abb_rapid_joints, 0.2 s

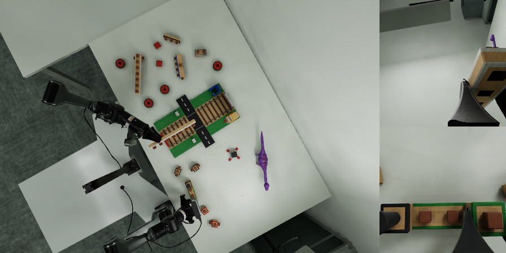R joints -8 39 -10 0 35 0, 153 -320 65, 50 -6 -86, -15 -99 -1, 31. L joints -45 49 -22 28 -30 72, 175 46 300, 51 -86 6, 14 2 -99, 31. Camera 294 -5 1331, 2 4 -100, 88 -47 0
T_ROB_R: MoveAbsJ [-7.9,39.2,-10.0,0.3,35.3,0.2], vmax, fine, tool0;
T_ROB_R: g_MoveTo 31.0;
T_ROB_L: MoveAbsJ [-45.2,49.2,-21.7,28.4,-30.3,72.5], vmax, fine, tool0;
T_ROB_L: g_MoveTo 31.3;

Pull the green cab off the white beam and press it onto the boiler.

T_ROB_R: MoveAbsJ [-4.9,39.8,-9.0,-2.8,33.6,5.2], vmax, fine, tool0;
T_ROB_R: g_MoveTo 0.0;
T_ROB_L: g_MoveTo 0.0;
